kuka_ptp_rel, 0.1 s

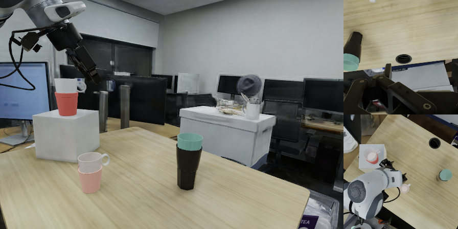R joints -3 -33 -3 -153 -15 152 25, 483 -59 299, 51 -15 -85, 32 95 2, 87. Camera 137 -593 336, 80 56 -21, 58 -81 5

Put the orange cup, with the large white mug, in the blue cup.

PTP_REL {A1 0.18, A2 -1.93, A3 1.82, A4 -0.99, A5 0.07, A6 -0.32, A7 1.68}
GRIP(87.6)
